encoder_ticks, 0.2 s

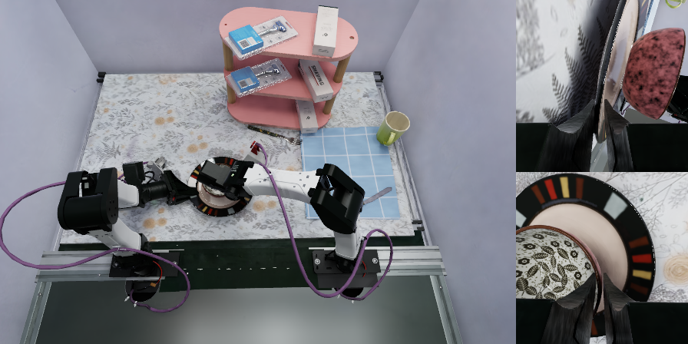R joints 65 108 79 -49 34 96, 228 30 65, 59 -9 -80, -48 -84 -26, 7. L joints 7 93 17 22 61 -40, 228 171 18, 39 -83 -40, 18 -36 92, 9. Camera -186 -13 970, 46 -3 -89, -2 -100 2
2790,3278,2947,1492,2439,3140,7,2127,3109,2243,2293,2738,1598,9

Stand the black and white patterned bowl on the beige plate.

2793,3307,2930,1508,2472,3128,0,2127,3109,2243,2293,2738,1598,0
